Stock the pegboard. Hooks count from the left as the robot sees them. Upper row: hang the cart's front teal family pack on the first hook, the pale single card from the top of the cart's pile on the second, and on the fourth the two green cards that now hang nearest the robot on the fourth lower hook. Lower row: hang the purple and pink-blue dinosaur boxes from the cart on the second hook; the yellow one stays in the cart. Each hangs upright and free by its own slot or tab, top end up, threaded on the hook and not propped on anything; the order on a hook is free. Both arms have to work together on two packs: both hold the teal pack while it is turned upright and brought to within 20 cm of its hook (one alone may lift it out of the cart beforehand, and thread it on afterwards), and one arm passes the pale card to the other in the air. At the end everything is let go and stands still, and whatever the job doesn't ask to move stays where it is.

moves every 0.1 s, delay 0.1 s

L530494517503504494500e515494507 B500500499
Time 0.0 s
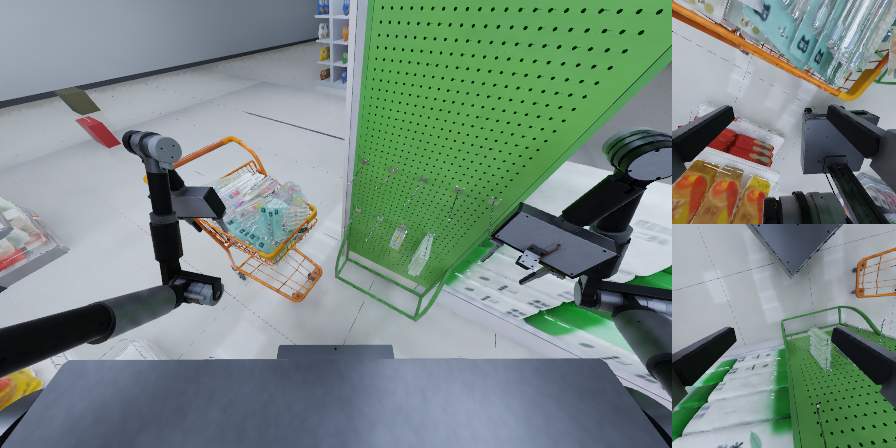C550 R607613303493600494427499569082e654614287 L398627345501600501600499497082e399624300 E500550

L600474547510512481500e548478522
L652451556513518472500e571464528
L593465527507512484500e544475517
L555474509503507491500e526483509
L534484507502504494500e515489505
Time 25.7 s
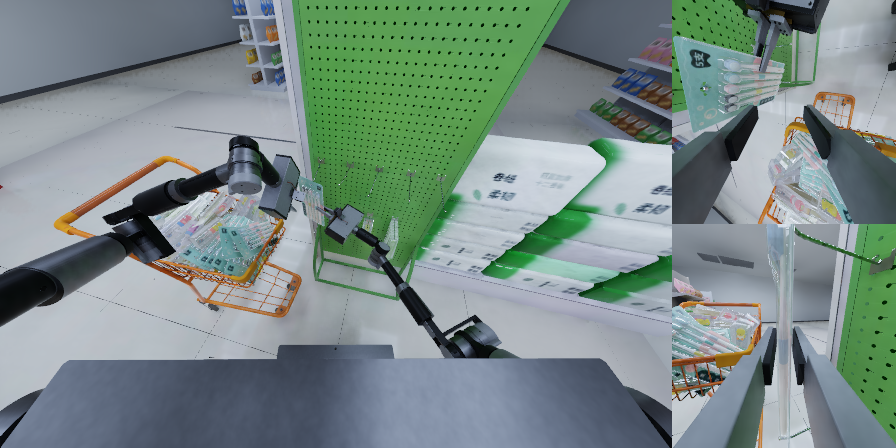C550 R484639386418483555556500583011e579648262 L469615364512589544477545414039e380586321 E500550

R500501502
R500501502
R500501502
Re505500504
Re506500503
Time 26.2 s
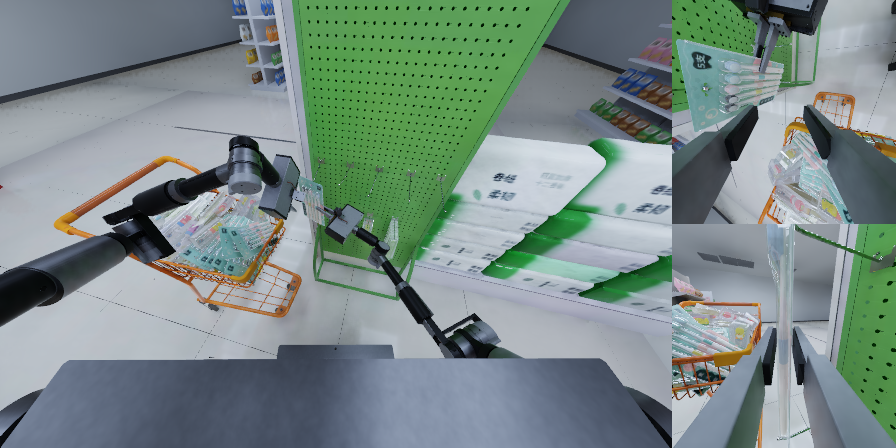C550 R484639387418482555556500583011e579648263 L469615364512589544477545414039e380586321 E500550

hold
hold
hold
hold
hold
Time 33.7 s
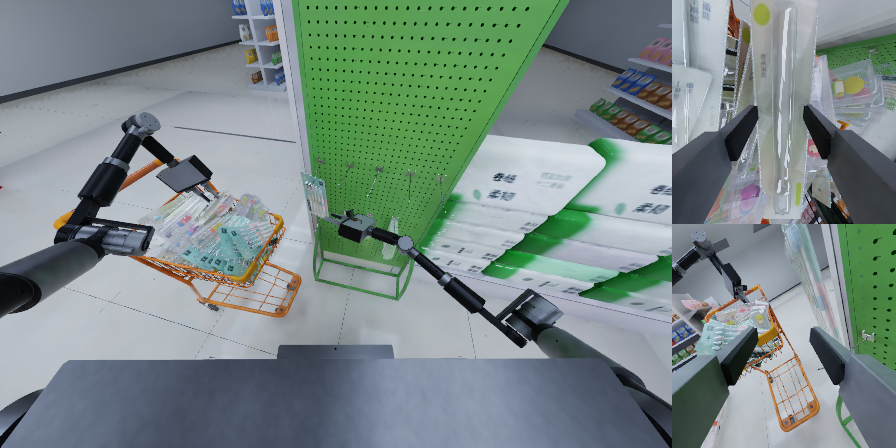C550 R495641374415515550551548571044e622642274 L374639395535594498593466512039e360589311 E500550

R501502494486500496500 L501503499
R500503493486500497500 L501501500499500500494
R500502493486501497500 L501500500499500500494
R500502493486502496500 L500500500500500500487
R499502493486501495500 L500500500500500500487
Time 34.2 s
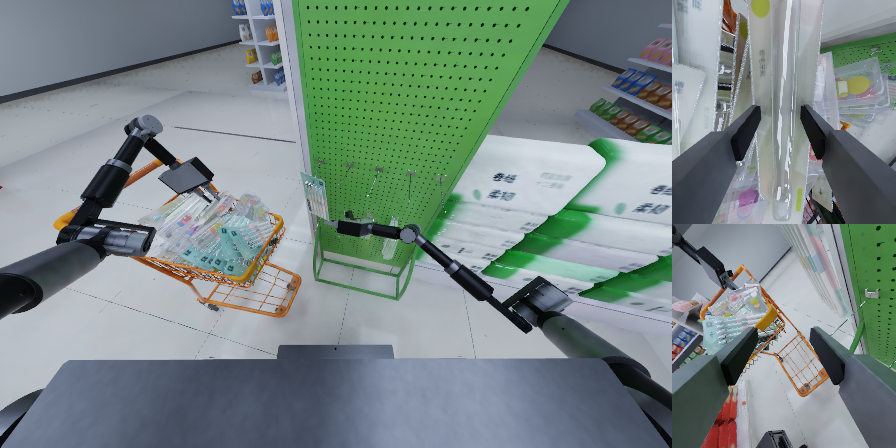C550 R495645369417535544556563554044e625637281 L375640394535594498593466513026e360589311 E500550

R499502493486502495500 L500500500500500500487
R499502493487502496500 L500500501500500500487
R499502492487502495500 L500500500500500500488
R499502492487503495500 L500500500500500500494
R498502493488504495500 L500501500500500500494
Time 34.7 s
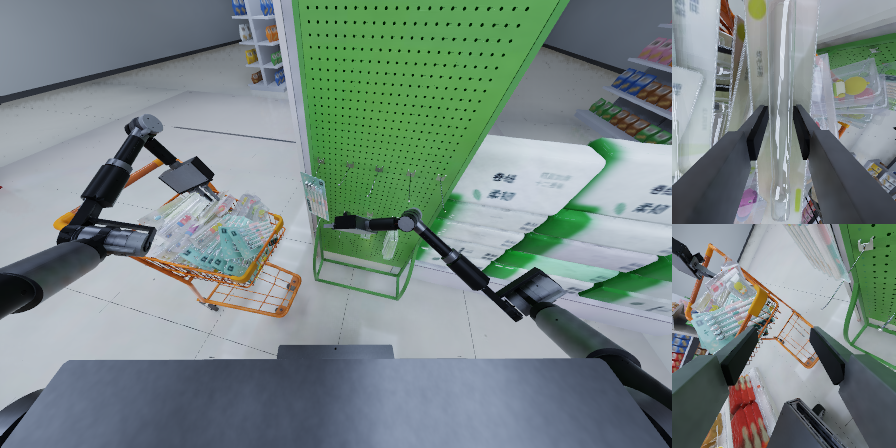C550 R495647364424554535564569533044e620634288 L375639395535594498593466512021e360589311 E500550

R498503493487504494500 L500500500500500500494
R498496494487504494500 L500493500500500500504
R499491496488505494500 L500486500
R497483493489505495500 L500472501
R496477490488505495500 L500462501
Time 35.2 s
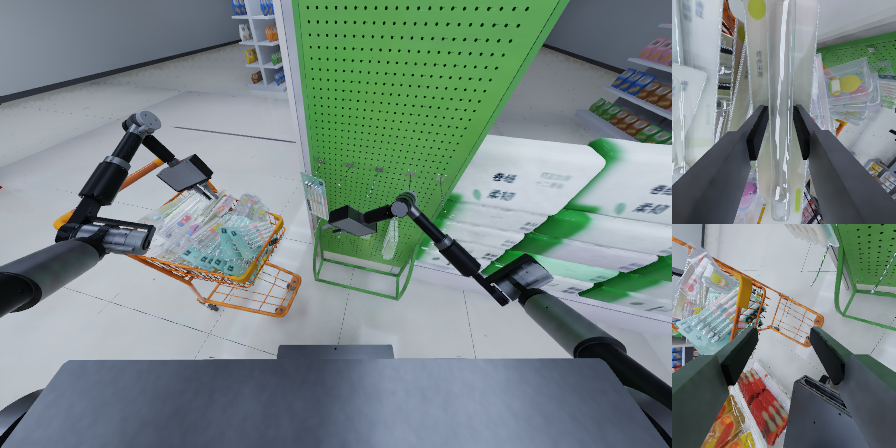C550 R495645360434570526574566509044e612628296 L375634394535594497593466512021e360588311 E500550

R495474489488506494500e471487517 L506460491502505500500
R495473489489507494500e467488514 L512462480504509500500
R494472488488507495500 L514465476506512500500
R495472488488507495500 L515466474506516500500
R495473488489508495500 L515467475506517500500
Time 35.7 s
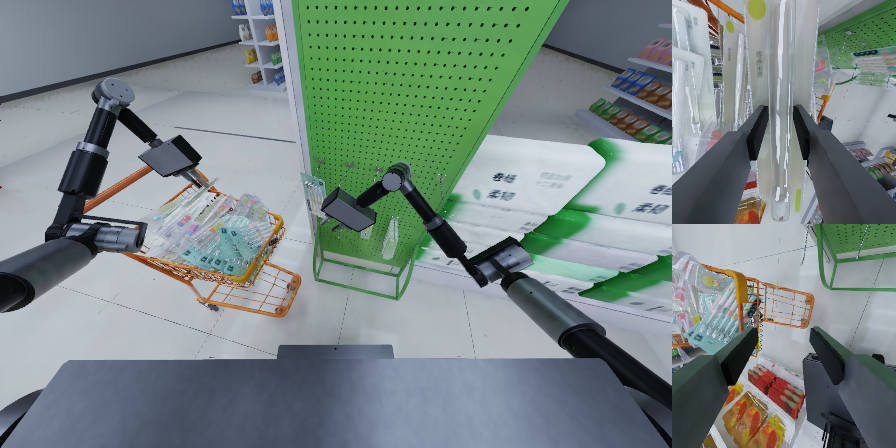C550 R493632353446583515581556483044e597620305 L381612384534594497594466491021e357586310 E500550

R495474489489508495500e463487507 L515469476507516499500
R495477490489508495500e460489503 L513474478507516499500
R493480489489510496500 L511478480506517500500
R497488495489510495500 L506488489510527500500e499499500
R498496499489510495500 L502497498514536499500e496498498
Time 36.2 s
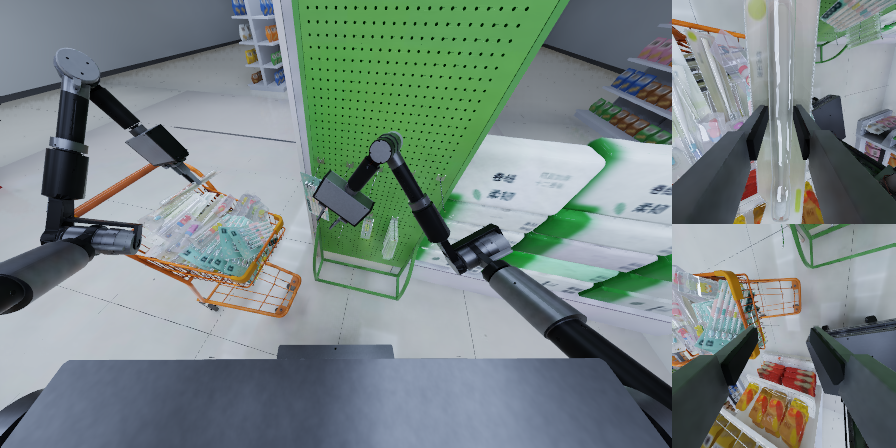C550 R492622349457590505580541457044e582612309 L388600373534594497581469450021e355587308 E500550

R499499500489511496500e475495497 L500500500515542499500
R499499499489512496500e475496495 L499501500517547499500
R497498497488513497500 L499500500518548499500
R498499499489513497500 L499500500518548499500
R499499500490513497500 L499500500517547500500
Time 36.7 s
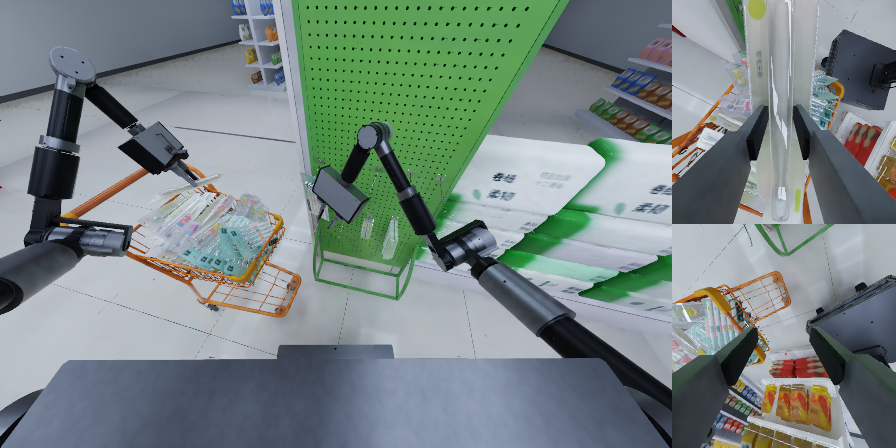C550 R492622348464593494567521429044e572607309 L388600373535594498497499400021e351584307 E500550

R499499500489514497500 L499500500517548500500
R499499499491512498500 L500500500515541499500
R499499499493510499500e489500496 L500500500512534499500
R499500500496505500500e492501496 L499501499506518500500
hold
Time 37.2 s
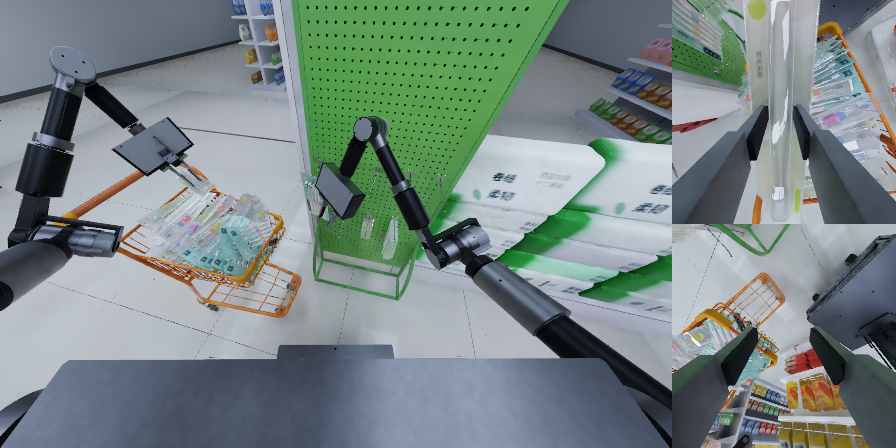C550 R492620349465593489554510416044e568605309 L388600373534594497442519421021e349582306 E500550

hold
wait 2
L505502500501503501500e502501501
L517510498501510503500e508504505
L533520495501519506500e517507509
L548528490502528508500e525511513
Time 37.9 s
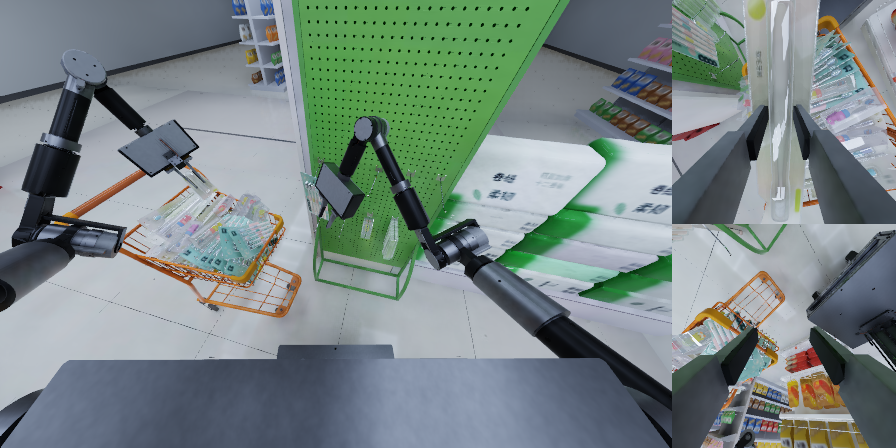C550 R492620349465593488554510416044e567605309 L395604372529596494430517431021e353584308 E500550

L561532485503535509500e531513515
L569535479503541509500e537514516
L574536472503546509500e542516516
L575535466503548508500e546516514
L574531461503549507500e547515511
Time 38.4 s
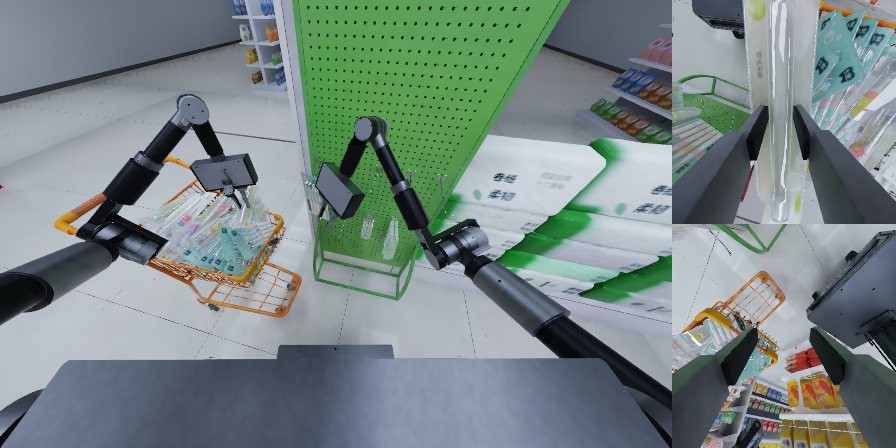C550 R492620349465593488554510416044e567605309 L431622360504599488400505506021e372590316 E500550

L569527457502548506500e547513509
L563523456502545505500e545512506
L554518459502540503500e540510504
L543513464501534503500e533508502
L531509472501525502500e526505501
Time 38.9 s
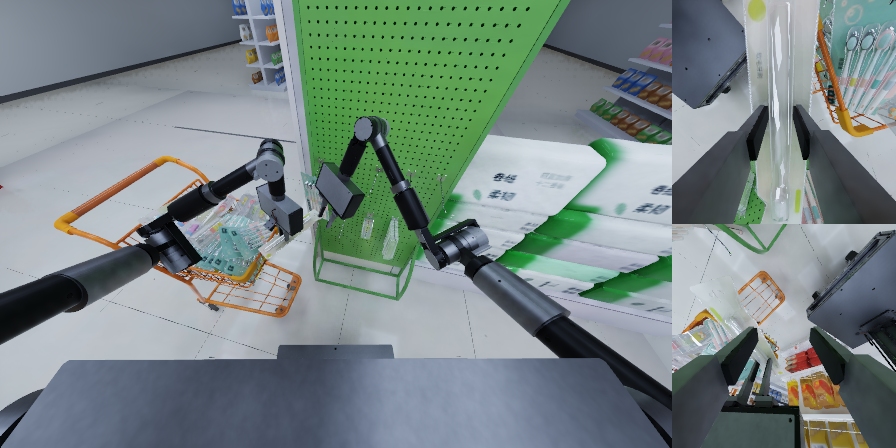C550 R492620349465593488554510416044e567605309 L462633338488599496436495576021e393596319 E500550

L518505483501514501500e514504500
L506502493500505500500e505501500
hold
hold
hold
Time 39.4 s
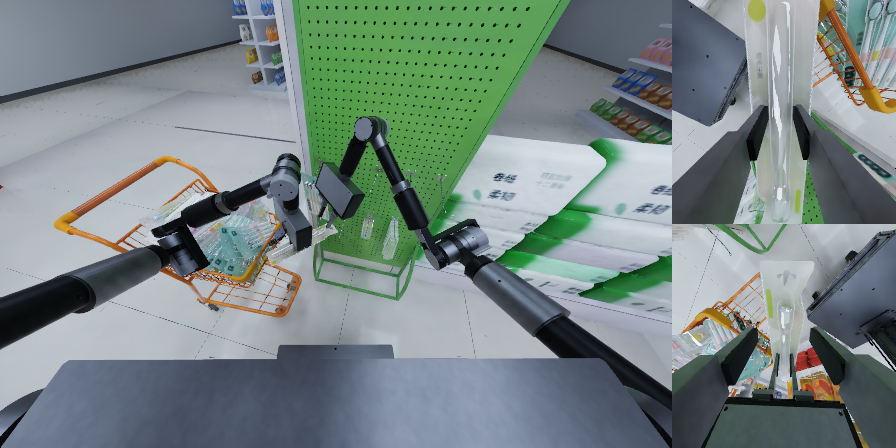C550 R492620349465593488554510416044e567606308 L467634334487599498446494584021e399598319 E500550

hold
R499505499
R497511499
R496514498501500501500 Le510516493
R498510498 Le513519492
R498511498 L503501498
R497513499500500501500
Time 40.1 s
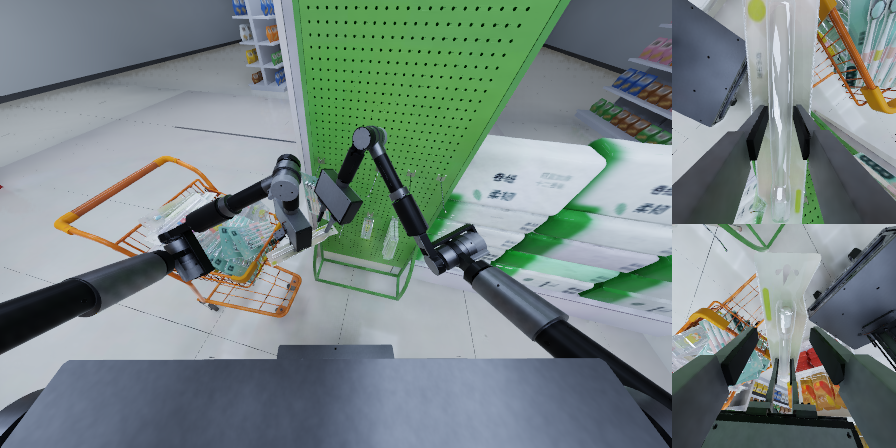C550 R490626348464593489554511416044e568609306 L467635333487599498446495584021e401602317 E500550

R497514498500500502500
R497510499 Le512516492
R497510499 Le512516492
R497513498501500501500 L501501499
R498509498
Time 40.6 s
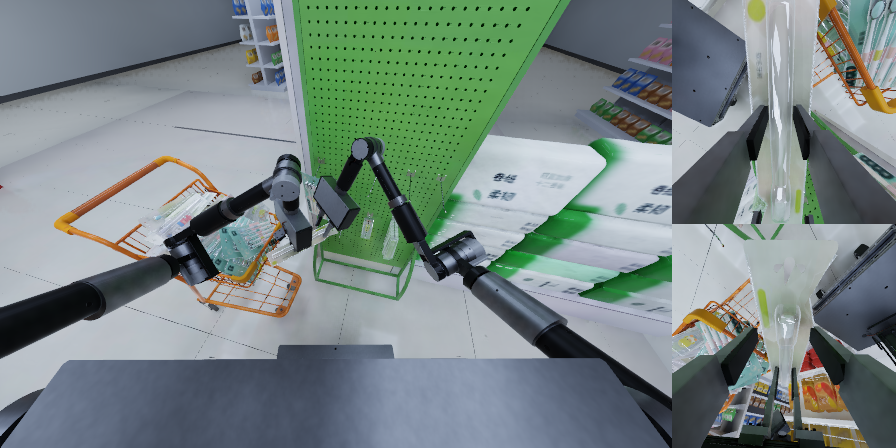C550 R488632347462592490553513416044e568613304 L467635333487599498446495584021e403605316 E500550

R500504499
R500503500
R499502500500500500494 Le506507496
R500501500500500500494 Le505506497
R500500500500500500487
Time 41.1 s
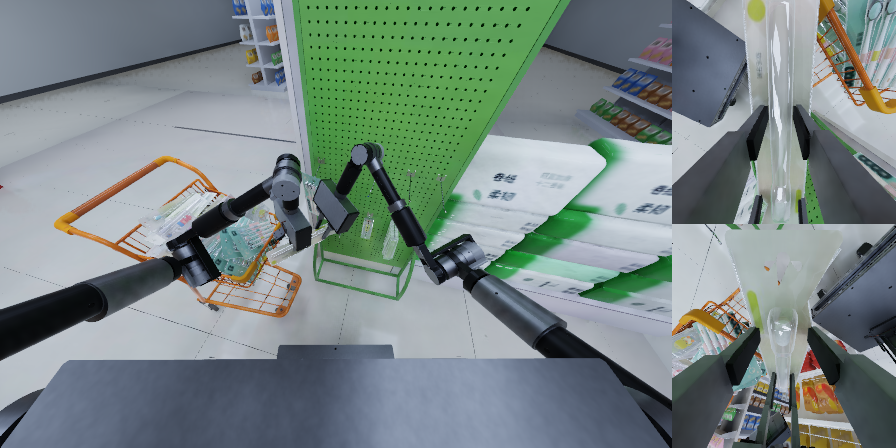C550 R488634347461592490553513416039e569615303 L467635334487599498446495584021e404606315 E500550

R500500500500500500487
R500500500500500500487
R500501500500500500487
R501500500500500500488
R501500500500500500494
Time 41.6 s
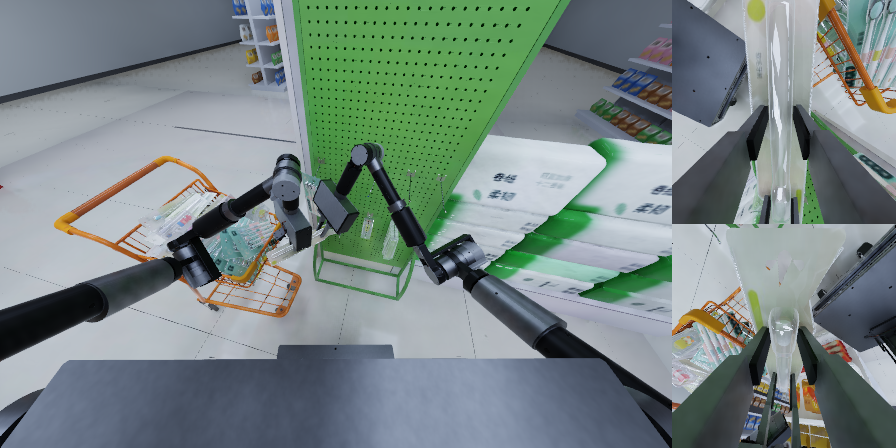C550 R488634347461592490553513416021e569615303 L467635334487599498446495584021e404606315 E500550

R500500500500500500494
R500500500500500500494 L500500500500500500519
R500500500500500500504 L500500500500500500519
hold
hold
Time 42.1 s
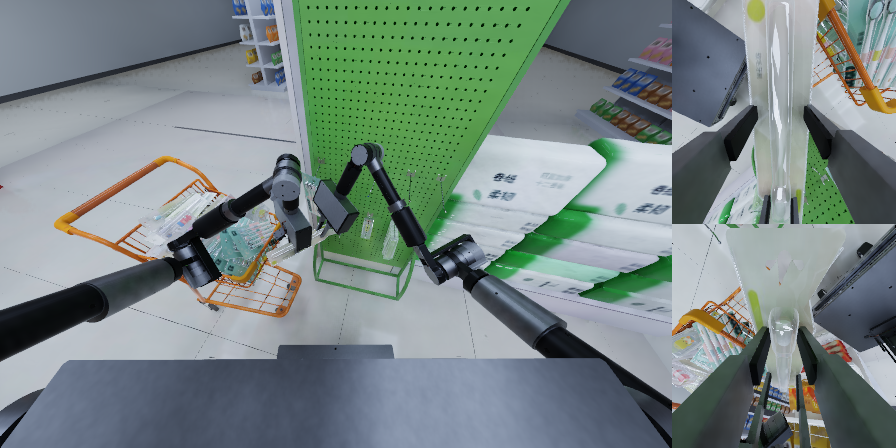C550 R488634347461592490553513416021e569615303 L467635334487599498446495584040e404606315 E500550

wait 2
L501494500
L502488500
L502486500
L502486501
L503486501
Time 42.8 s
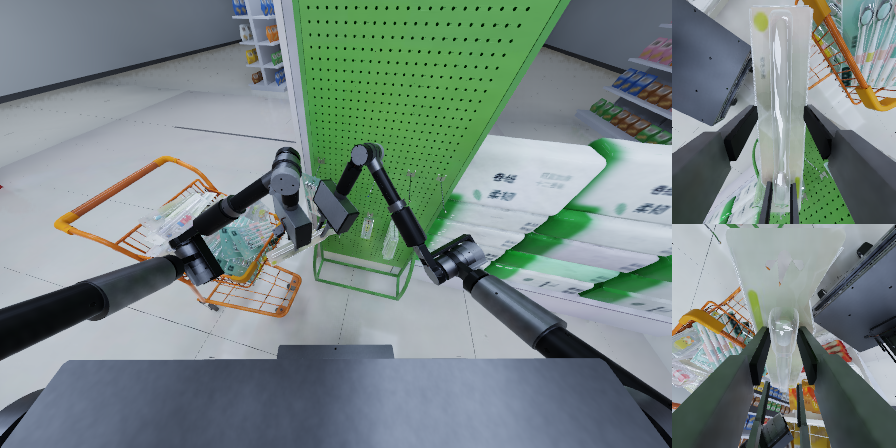C550 R488634347461592490553513416021e569614303 L468629334487599498446495584040e406604316 E500550

L502487501
R500492500 L501482511499500493508
R500483500 L500475521497500485508
R500481501 L497473524496499483500
R499480501 L497473525496499483500e473483506
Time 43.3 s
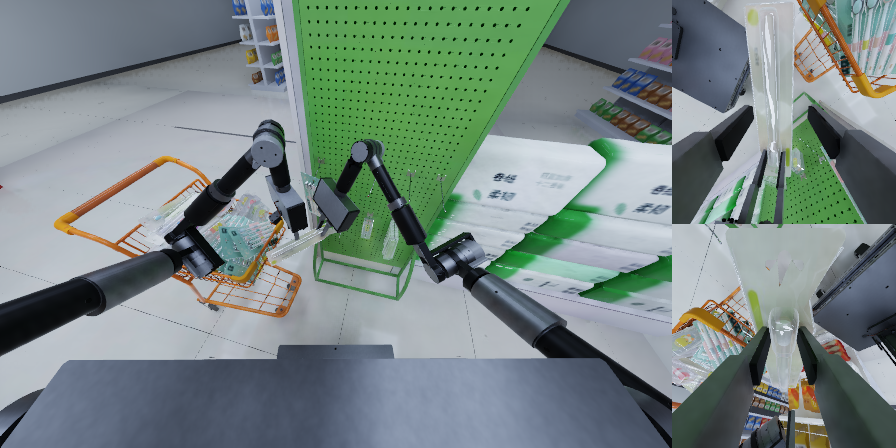C550 R488629347462592489554513417021e568613304 L468618340505600494447508584047e404600318 E500550

R499488500 L498485515496481492500e484488505
R500497500 L497496505495462502500
L501500500494455504500
L501500500494450504500
L501500499493450504500
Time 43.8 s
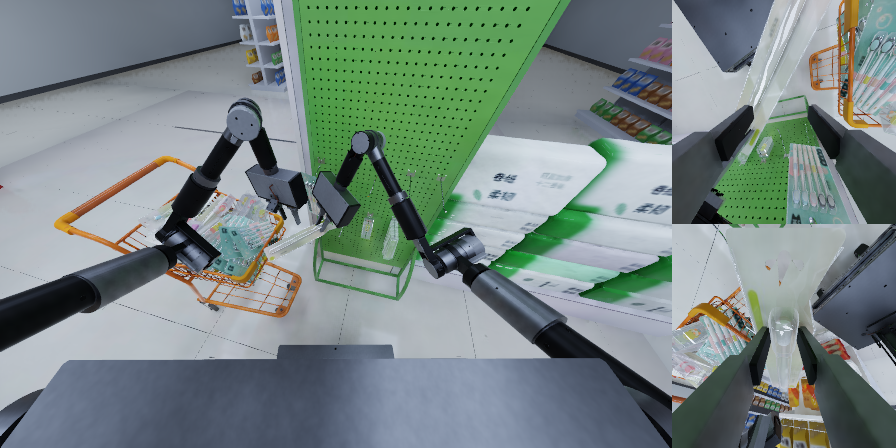C550 R488626347462592490554513417021e567610305 L467614345512599492405514528047e403600318 E500550

L501500499493450504500
L501500500494450504500
L502500499494450503500
L502500499494457503500e509506496
L502501499495464503500e504502499
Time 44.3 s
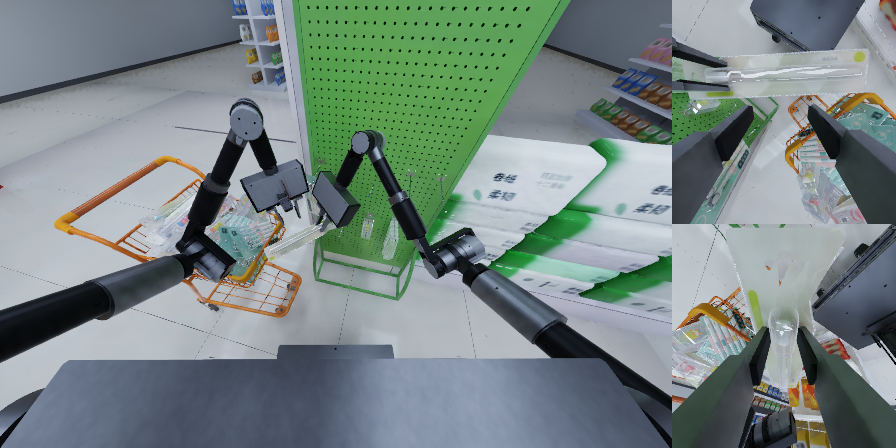C550 R488626347462592490554513417021e567610305 L468614344513599491422504437047e411605315 E500550

L500500500498481502500
hold
hold
hold
L493502503499496499500e495503499
L474506511498486499500e482508496
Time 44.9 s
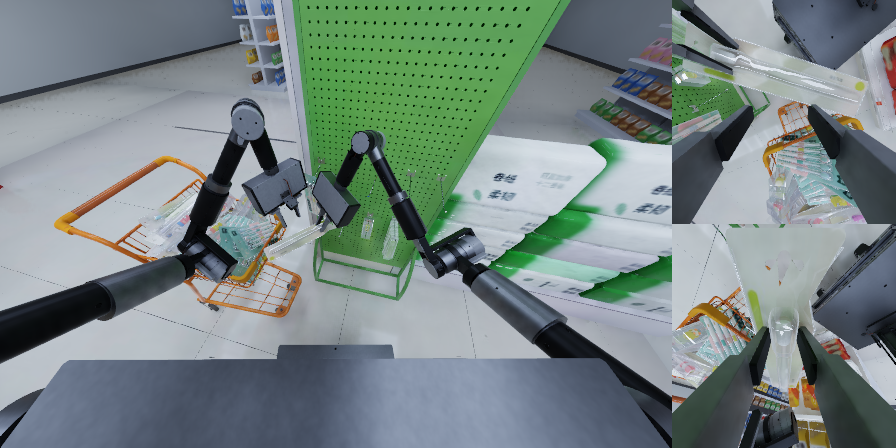C550 R488626347462592490554513417021e567610305 L467614345513599491435502424047e408607314 E500550

L449512521497474499500e467513493
L424516526496463499500e452518487
L403517525495454499500e442519481
L386516520496449499500e436518475
L375513512497446501500e433515469
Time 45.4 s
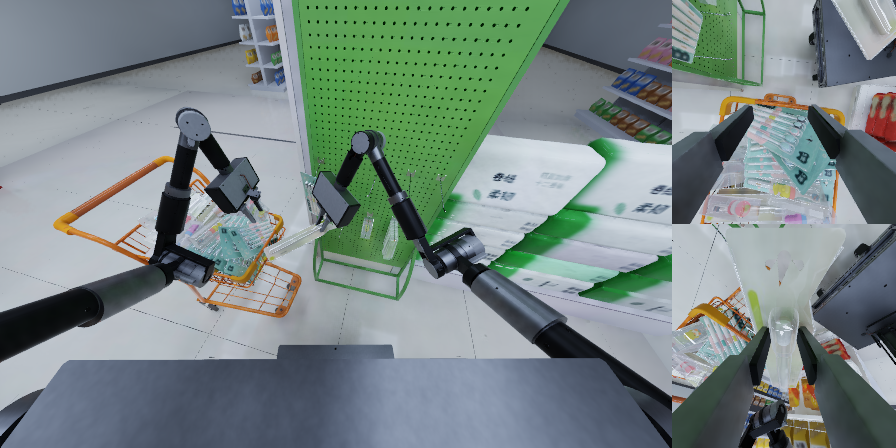C550 R488626347462592490554513417021e567610305 L423622357520598497505496400047e385614306 E500550

L371507501498445502500e435510466
L374500490500447502500e439505464
L386494482502453503500e446501465
L404489479502461503500e456497469
L429488481502470502500e468496477
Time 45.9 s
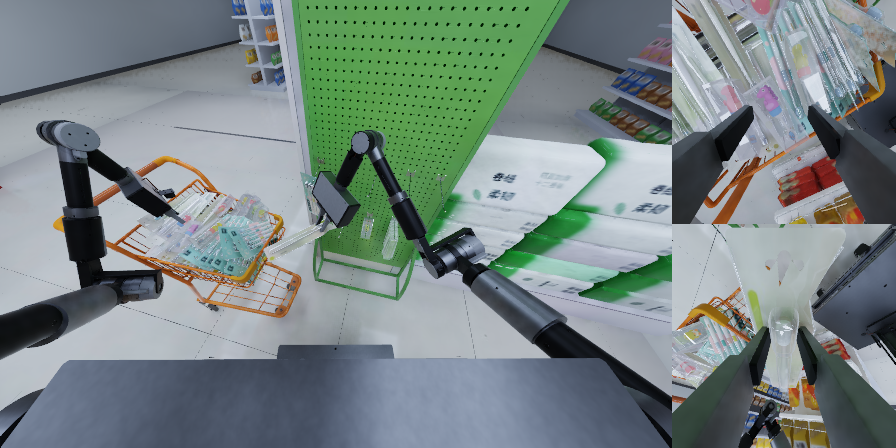C550 R488626347462592490554513417021e567610305 L361621352511598513584498445047e357617290 E500550

L459492488502483502500e482497486
L485497495501494501500e493499494
L497500498
hold
hold
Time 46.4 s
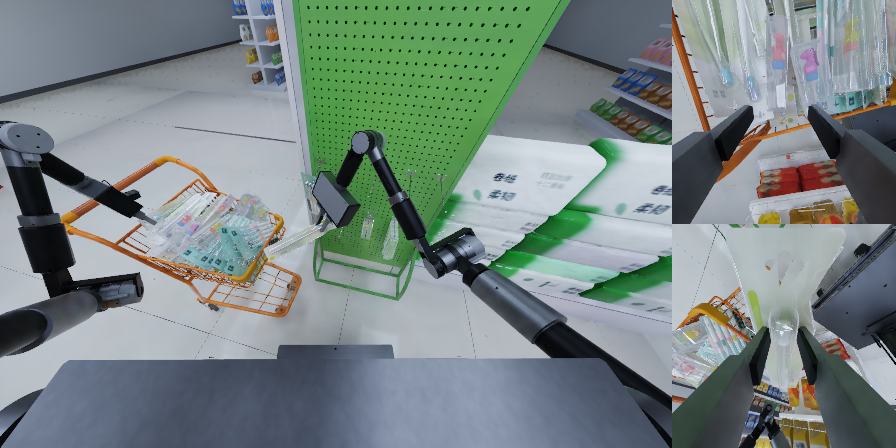C550 R488626347462592490553513417021e568611305 L350619349507598516591500459047e350616285 E500550

hold
R501503503502500499500e501501500
R505509511509498496500e504504499
R511516520517496493500e507507498
R516520528524494489500e511511497
R521520533529491485500e514513497
R523515535532487482500e517514496
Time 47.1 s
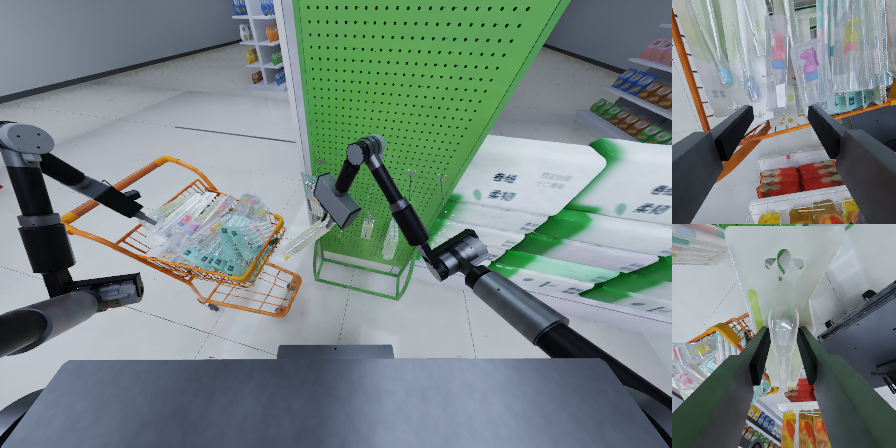C550 R495633360477595522565532431021e572615304 L350619349507598516591500459047e350616285 E500550

R523507535534485479500e519515495
R521498530535483477500e520516494
R516489522535482476500e521516493
R509483513533482476500e521515493
R503480504529482477500e519513493
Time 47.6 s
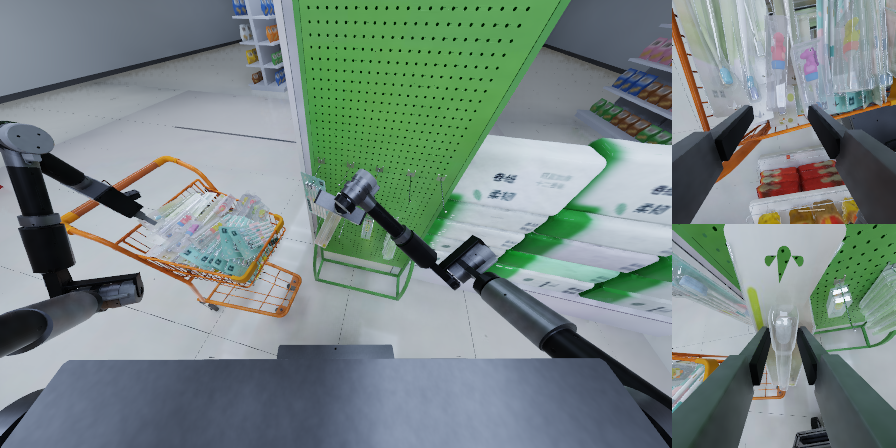C550 R504629375498566575594526480021e582622301 L350619349507598516591500459047e350616285 E500550

R498479496525484479500e517512493
R496481492521487483500e514509494
R495486490515490487500e511507496
R497492493509495493500e506504498
R499497497503498498500e502501499
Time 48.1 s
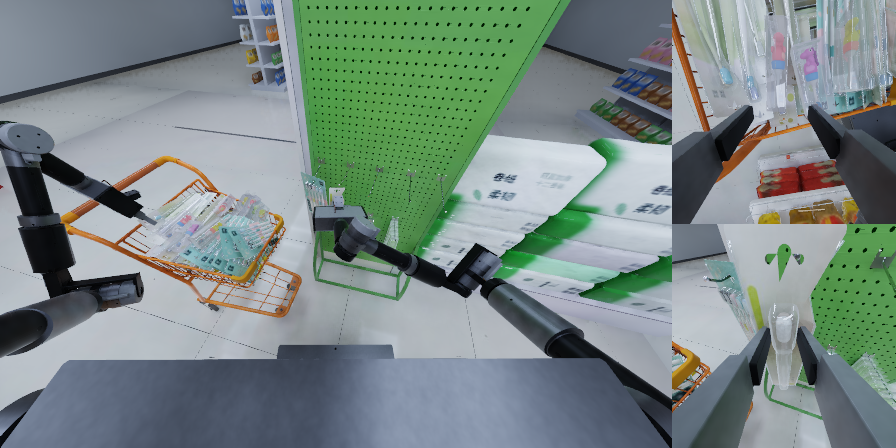C550 R502620372494537593600500506021e588627299 L350619349507598516591500459047e350616285 E500550

hold
hold
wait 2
R502502509e502499501
R506504524e507496504
R508504525e508496505
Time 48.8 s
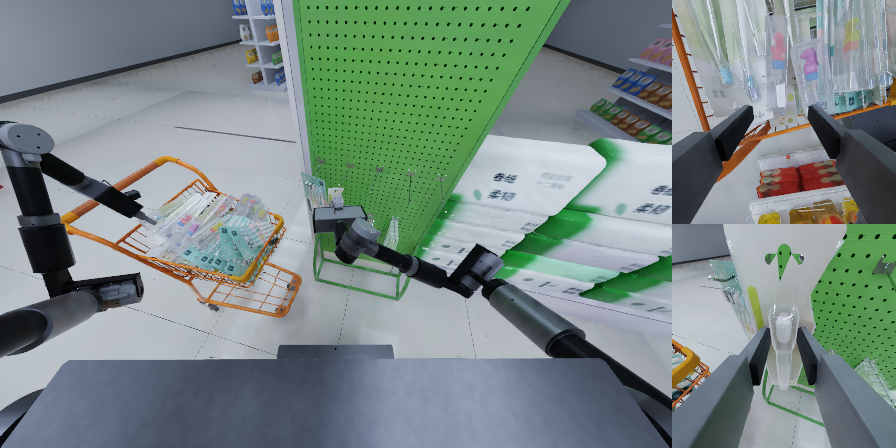C550 R503622376493538592600500508021e590627299 L350619349507598516591500459047e350616285 E500550

R505502512e503498503
R502500503
hold
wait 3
R500499501e499500500
R500498503e499499501
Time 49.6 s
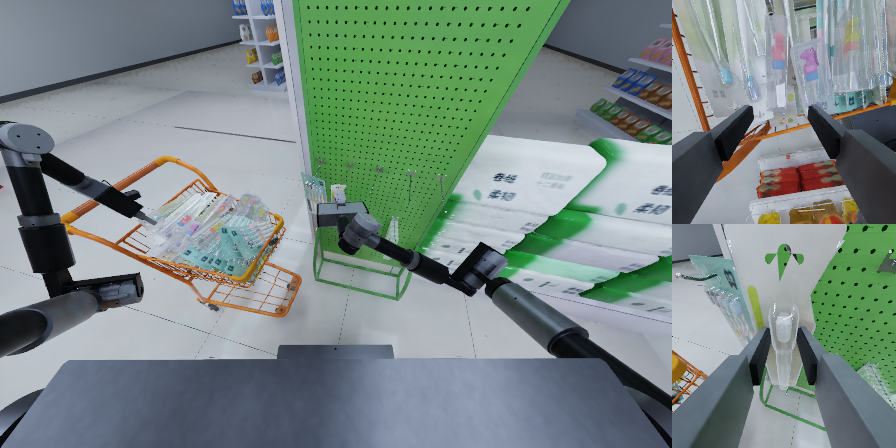C550 R504622379494538592600500507021e592626300 L350619349507598516591500459047e350616285 E500550

R501498503e499498501
Re500499501
hold
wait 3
R501501504e500499501
R502501510e502498502
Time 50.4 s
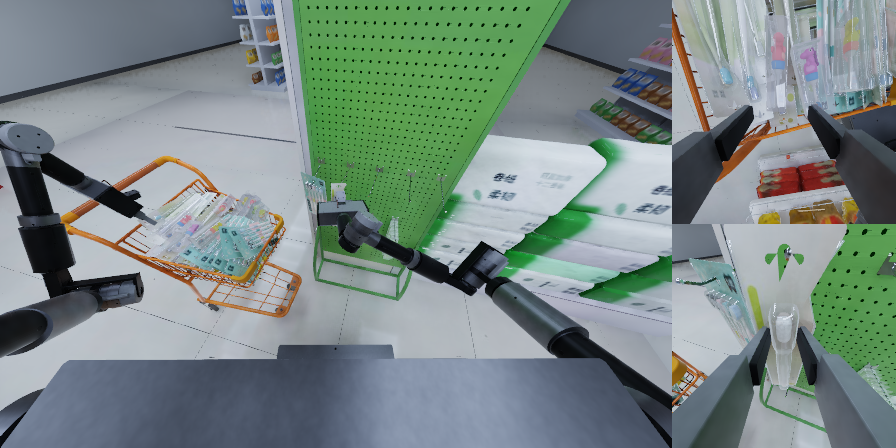C550 R505622380493537592600500507021e592626300 L350619349507598516591500459047e350617285 E500550

R504501511e502498502
R502500506e501499501
hold
hold
hold
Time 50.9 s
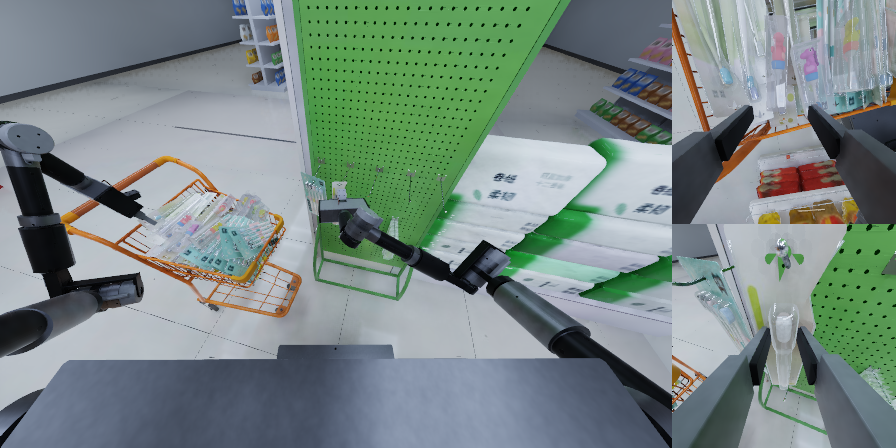C550 R505622383493538592600500507021e592626300 L350619349507598516591500459047e350617285 E500550

hold
R501502503
R502504506
R503505508e494514486
R504505509e492517482
R504506510
R504504512
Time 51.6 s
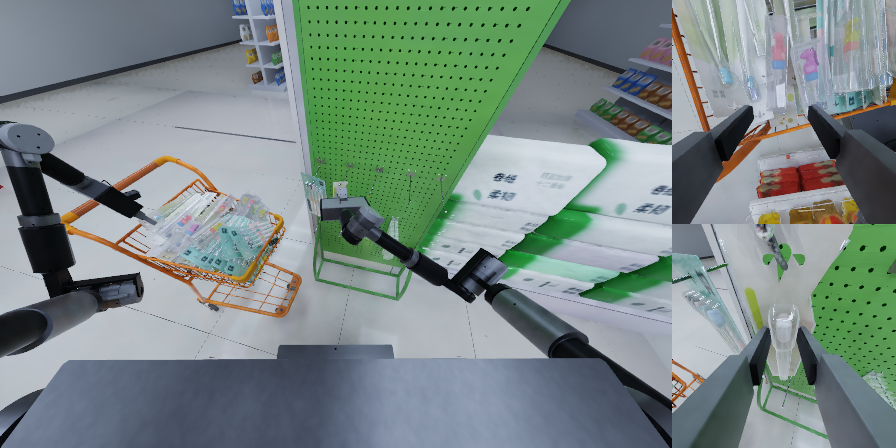C550 R507624388493537593600500507021e591630296 L350619349507598516591500459047e350617285 E500550

R504502510
R502502504e496506493
R501503501e494508490
R500502499500501500521
R500502499500500500521
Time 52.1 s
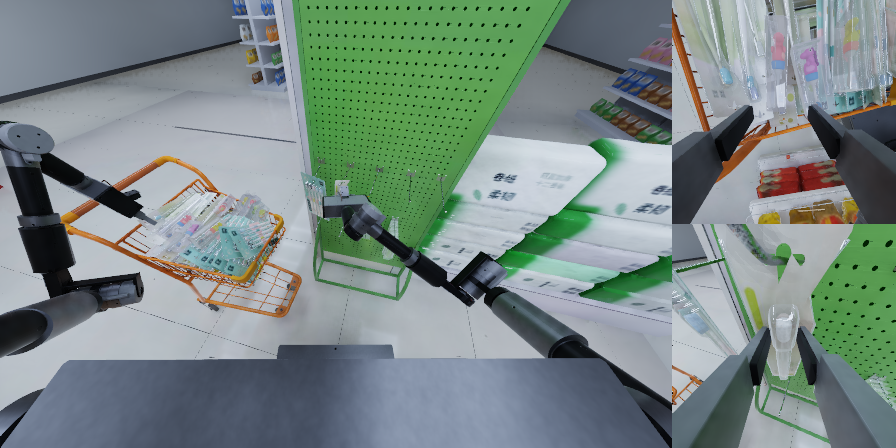C550 R508625391494537593600500507037e591631295 L350619349507598516591500459047e350617285 E500550

R499501500500500500505
hold
hold
hold
R500500499
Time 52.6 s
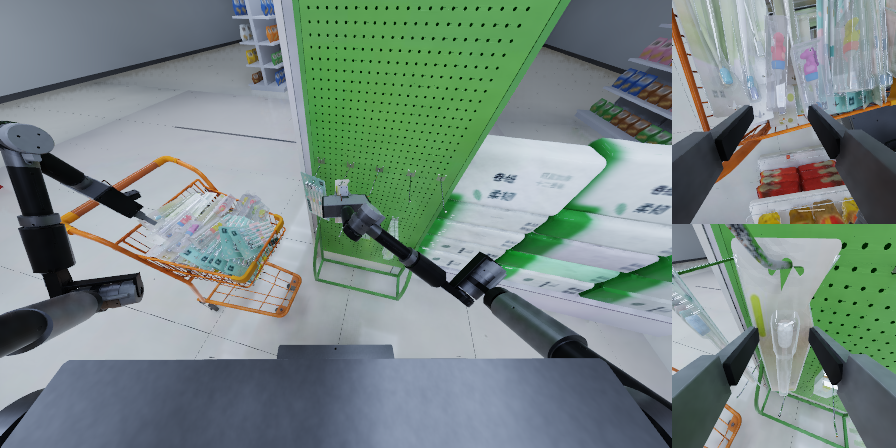C550 R508625391494537593600499507042e590631294 L350619349507598516591500459047e350617285 E500550

R500499498
R501493489
R501487481
R501483474500499500532
R501480469500499500532
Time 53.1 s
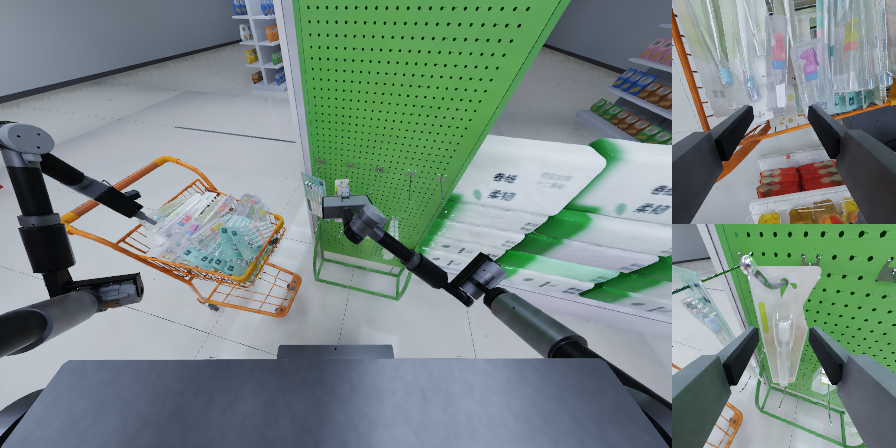C550 R508619383494537593600499507067e590631294 L350619349507598516591500459047e350617285 E500550

R500488483500500501507
R499497497
hold
hold
hold
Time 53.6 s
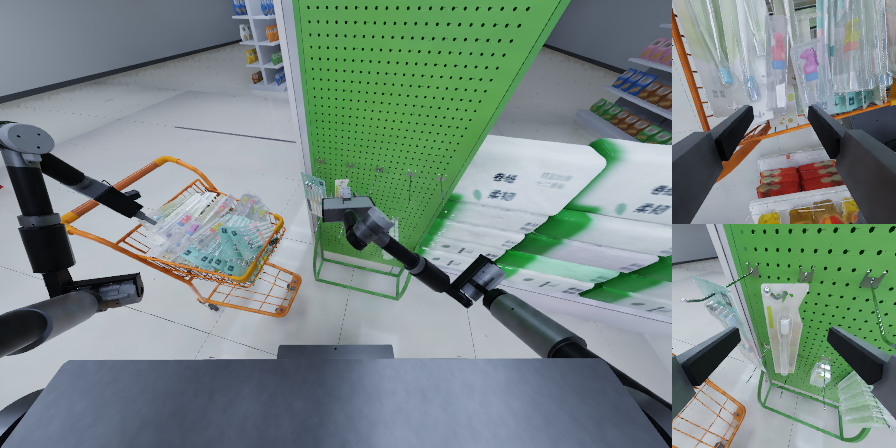C550 R509616379494537593600500507074e590632294 L350619349507598516591500459047e350617285 E500550

hold
L500506502
L500511504
L500513504
L500509503
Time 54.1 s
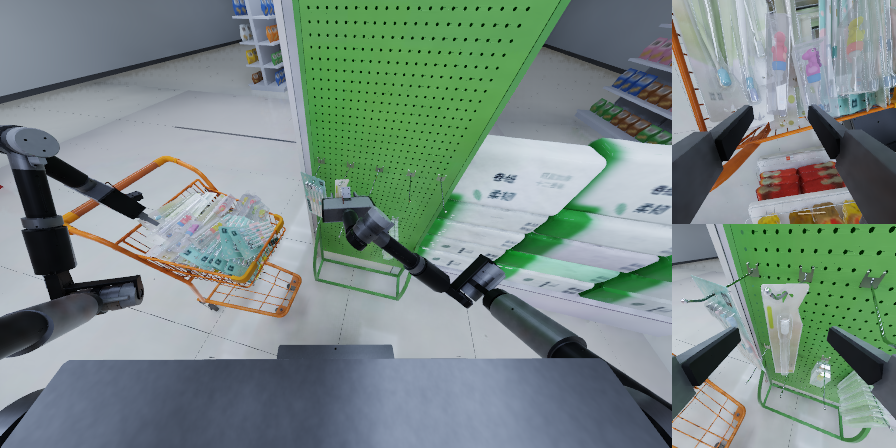C550 R508616379494537593600500507074e590632294 L350622350507598517591500460047e350618283 E500550

L501509503
L500512504
L500514504
L500514504
L500513504
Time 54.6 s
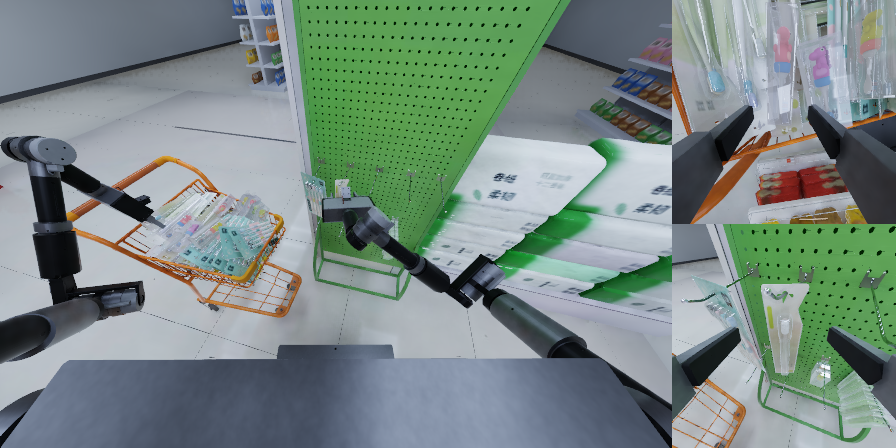C550 R508616379494537593600500507074e590632294 L350628352507598517591500460047e351621281 E500550

L501513502e507507498
L501514502e508508498
L502514502
L501509501
L501509501
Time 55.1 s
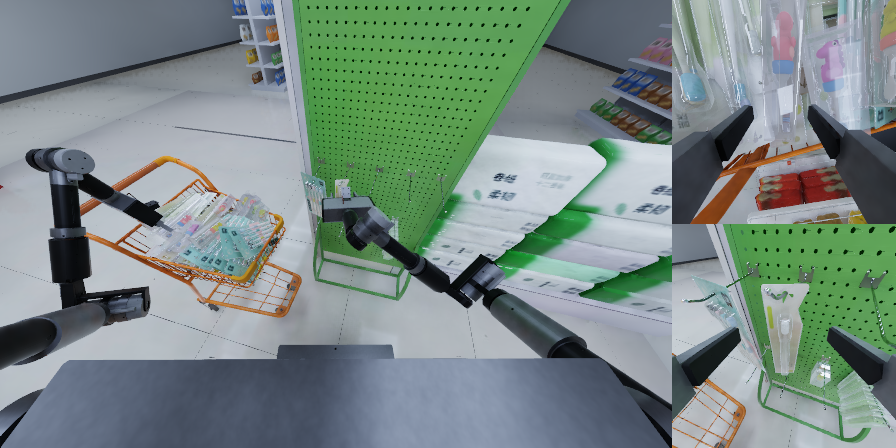C550 R508616379494537593600500507074e590632294 L350635354507598517591500459047e353624279 E500550

L501513502
L501510501
L501507501
L501508501
L500506500
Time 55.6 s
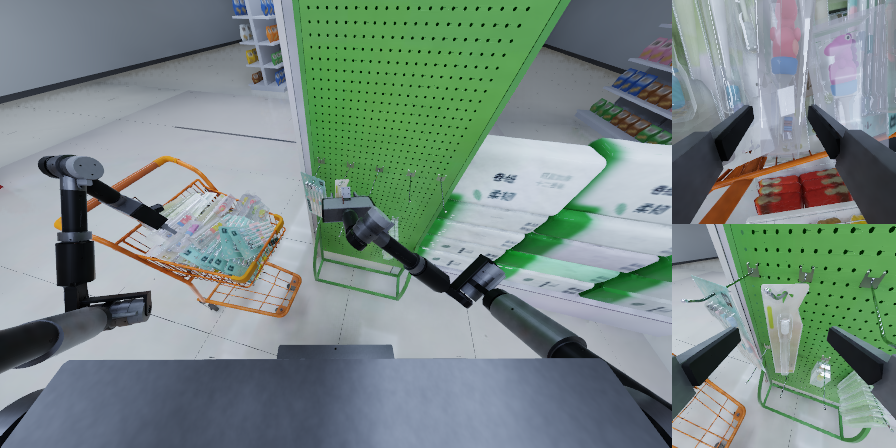C550 R508616379494537593600500507074e590632294 L350640354507598517591500460047e353625277 E500550

L500503500
L500501500500500500494
L500500500500500500494
L500500500500500500487
L500500500500500500487
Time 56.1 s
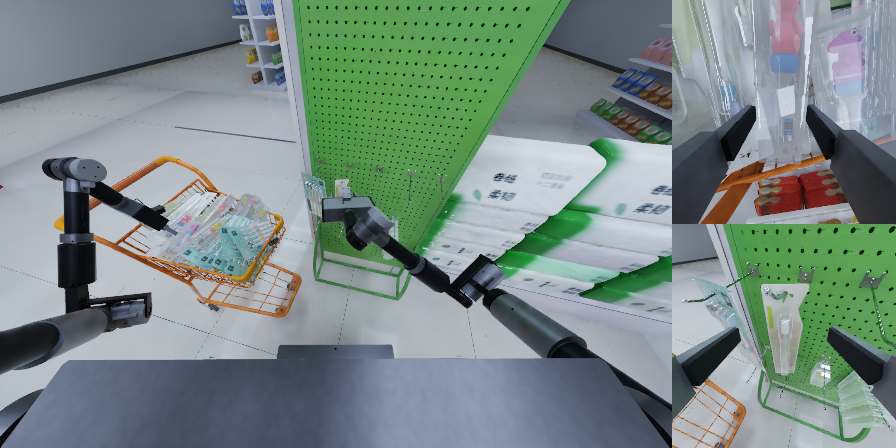C550 R508616379494537593600500507074e590632294 L350640354507598517591500460034e353626277 E500550

L500500500500500500487
L500500500500500500487
L500500500500500500487
L500500501500500500494
L500500500500500500494
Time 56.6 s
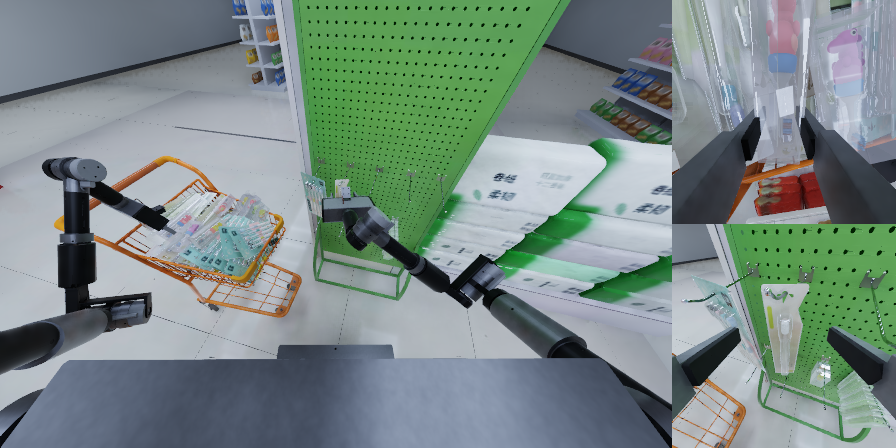C550 R508616379494537593600500507074e590632294 L350640354507598517591500460026e353625278 E500550

L500493500500500500494
L500486500500500500504
L500473501
L500462501
L514458501502504499500e507484525
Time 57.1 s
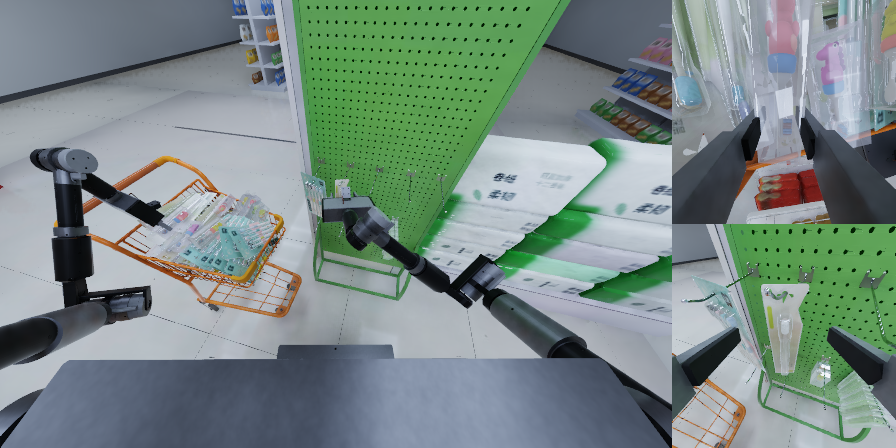C550 R508616379494537593600500507074e590632294 L351630354507598516591500459025e354622283 E500550

L527459500503508498500e514486527
L537464499503512497500
L543468499504515496500
L539473500505514496500
L532477499504512497500
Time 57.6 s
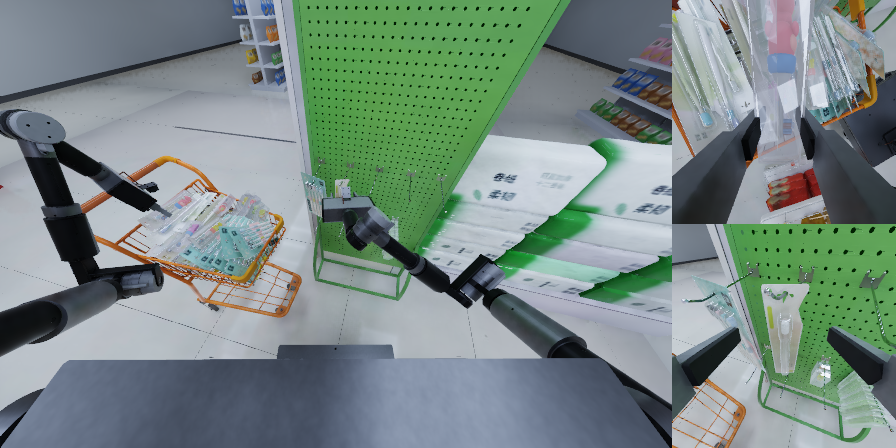C550 R508616379494537593600500507074e590632294 L369612353517597519580498440025e360616294 E500550

L517488500502507498500
L504497501
hold
hold
R499502499500500501500e500503497
R495505497501500506500e499509489
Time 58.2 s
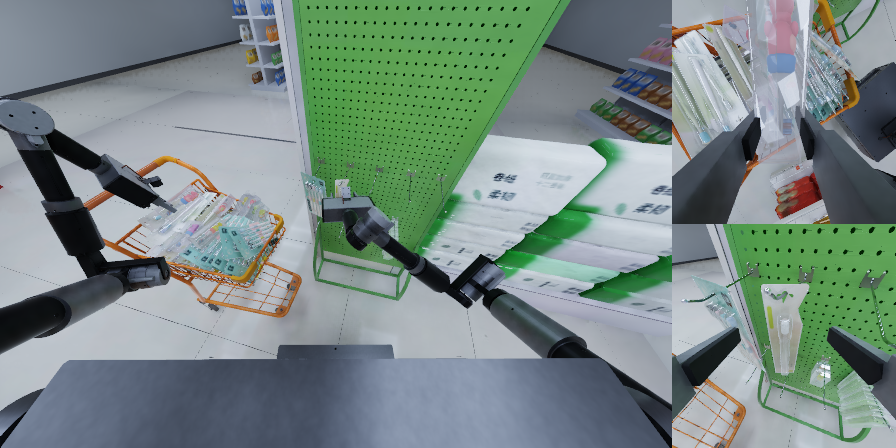C550 R508616379494537593600500507074e589634291 L374609353520596519576498435025e363615297 E500550

R491510493502501513500e498518478
R488515489502502519500e497524467
R486518485502502523500e496528457
R486519480502502525500e495530449
R487520476502501526500e495528442
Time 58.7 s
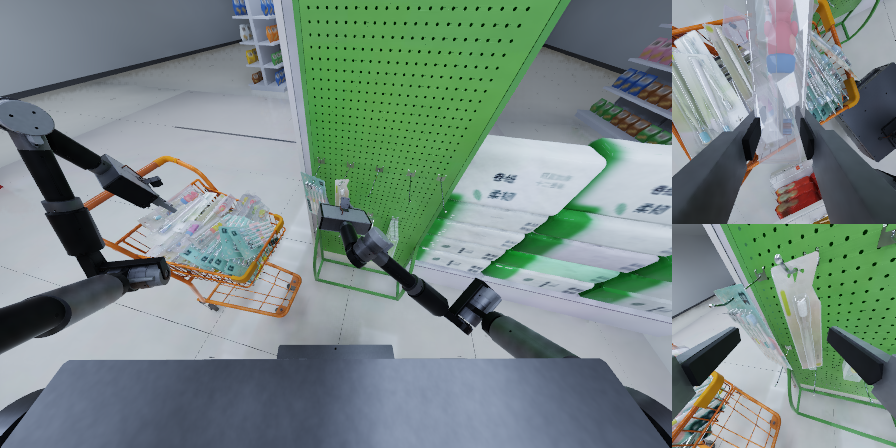C550 R502622373484527595593537505074e588644273 L374609353520596519576498435025e363615297 E500550

R488519473502501527500e495525437
R491518470501501527500e494521435
R492517469500500525500e495515436
R493515470499500522500e494510441
R494512471499499519500e495506446
